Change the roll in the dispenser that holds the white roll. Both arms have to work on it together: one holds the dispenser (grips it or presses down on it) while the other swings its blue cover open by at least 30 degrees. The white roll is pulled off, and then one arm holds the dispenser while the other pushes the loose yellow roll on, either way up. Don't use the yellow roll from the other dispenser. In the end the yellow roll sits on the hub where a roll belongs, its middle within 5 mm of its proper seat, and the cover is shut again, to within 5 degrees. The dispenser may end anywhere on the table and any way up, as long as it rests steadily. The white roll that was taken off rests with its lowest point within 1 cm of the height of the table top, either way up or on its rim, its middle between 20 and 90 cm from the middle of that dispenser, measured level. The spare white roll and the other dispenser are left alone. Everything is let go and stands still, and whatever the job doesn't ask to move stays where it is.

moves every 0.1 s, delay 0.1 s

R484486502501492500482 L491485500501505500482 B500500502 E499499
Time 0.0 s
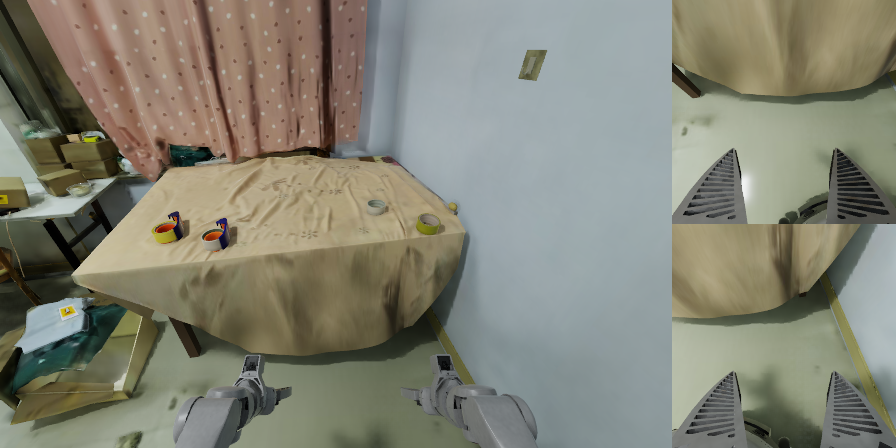C533 R565712351498586551600501502119e559608232 L451712351501585552600499500119e439607230 E500533

R467471504501484500481 L482470499503509499482
R463466503501481500473 L475464498504510500472
R466466504501481500483 L475465496503511500482
R467464506502481499474 L477465496503511500473
R467463507502481499483 L476465496503511501482
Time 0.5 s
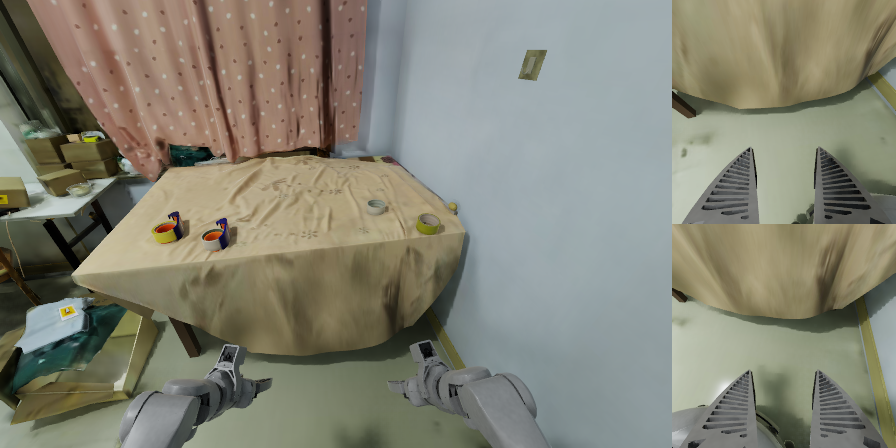C533 R545696352480585549594503533070e568608233 L441694352512582556598497483069e425601225 E500533

R466463508502481500474 L478465496503511500473
R466463509502482500483 L477465496503511500482
R465463508503482500474 L478464498504512500473
R464462509503481500483 L479464498504512500482
R465462509502481500475 L479465498503511500481
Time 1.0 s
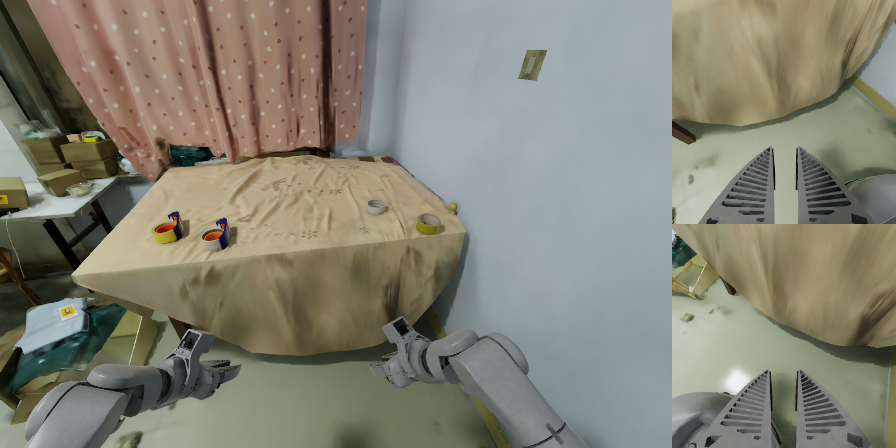C533 R525679353463583542578502563024e579608244 L430675351524578558593498464019e408590221 E500533

R466461511503482500484 L480465498503511500490
R465460511504486501486 L480464498503512499488
R463460510503490501495 L479465497503512499494
R460460509503494503500 L478466497502512499500
R458458510504497504500 L480466497502512498500
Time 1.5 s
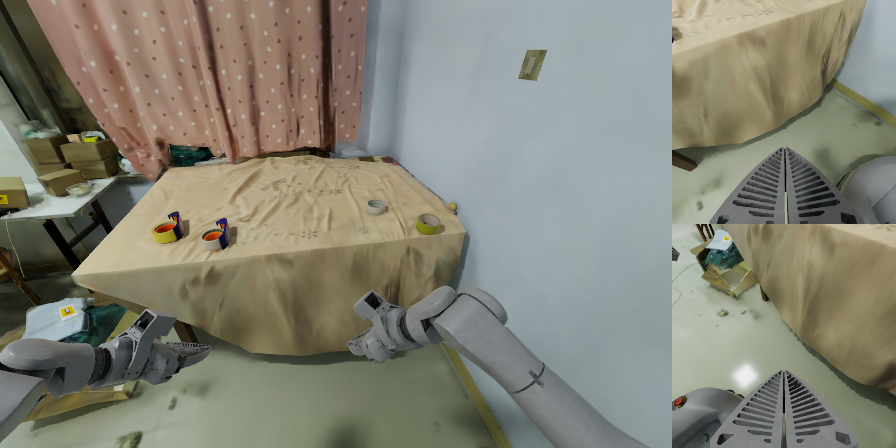C533 R506660357453580536562501579000e583605260 L419656350537574556584499446000e396577220 E500533

R455459507504497505500 L478465499502511498500
R456459506503498504500 L478465499502511499500
R459458508503499503500e513477552 L478464499502511499500
R459454511504499502500e504476553 L479463500503511498500
R453447513505498503500e491478549 L479464501503511498500e483465517
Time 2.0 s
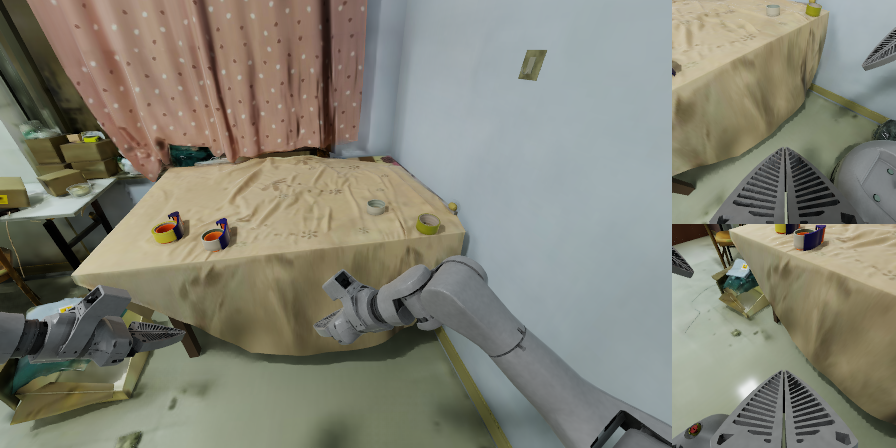C533 R485644357445575537558503582000e579601273 L408638348550571550572498430000e388564225 E500533

R451444515506498504500e481481542 L479464502503511499500e484460520
R457451516506498504500 L478470499502510500500
R461460510504498504500 L481472500502509500500
R470472504502498503500 L486477502502506500500e494475517
R480481502502499502500 L490481503502504499500e495473514
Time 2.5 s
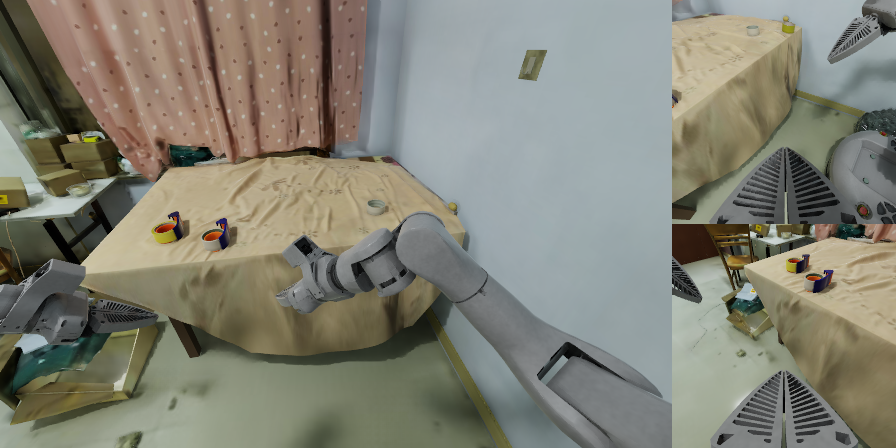C533 R465623362438568540555501583000e572594287 L400623349560567544560500420000e383552232 E500533

R490491501e501494508 L494495499
R496498499e505495506 L497499499
R502498504
hold
hold
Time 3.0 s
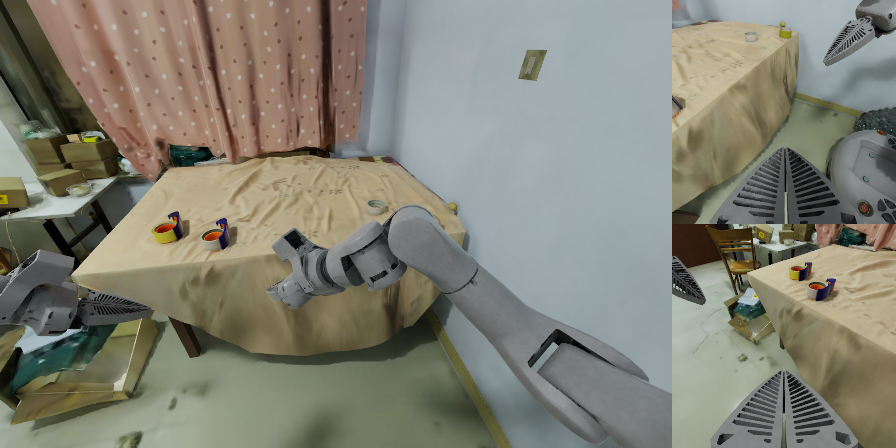C533 R462621362438567541555500584000e570593290 L398621349560567543558500419000e381547236 E500533

B504503499
B507507498
B511510497
B514513496
B516514496
B516515496
B517515496
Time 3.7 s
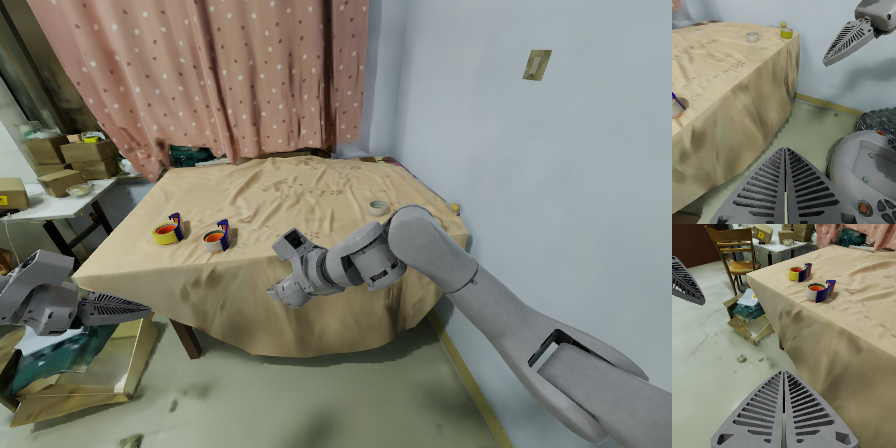C533 R459621364439567542557500582000e566593290 L394621352562567542556500417000e376547239 E500533

B517515495
B517515495
B517515495
B516515495
B516515495
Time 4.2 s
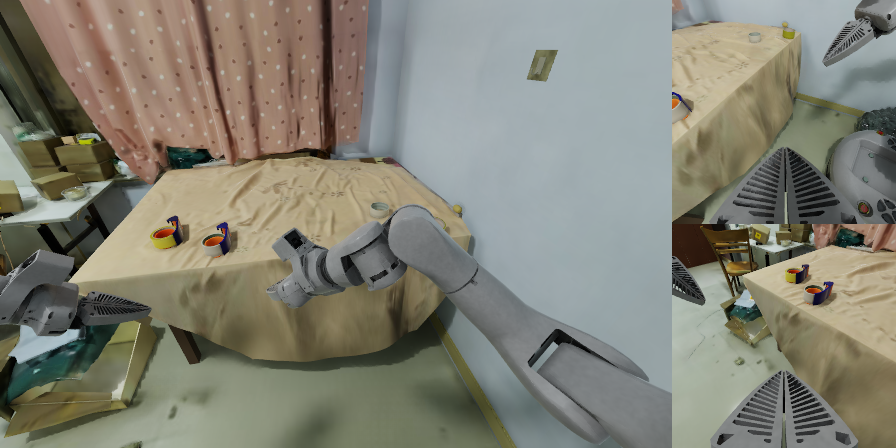C533 R456623363439567542556500583000e562595289 L391623351562567542556500417000e373549238 E500533

B516515495
B516515495
B517516495
B517516496
B517516496
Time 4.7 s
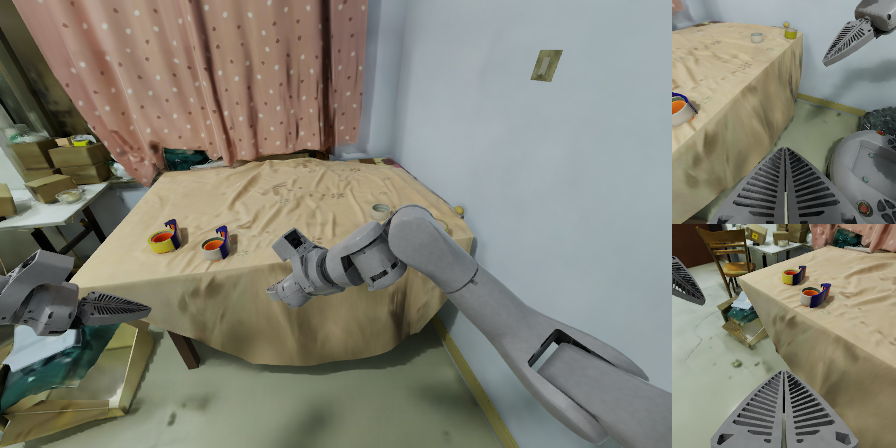C533 R459623362438567541556500583000e567595289 L394623350561567542557500418000e377549237 E500533

B517515495
B517515495
B516515495
B516515495
B516515495
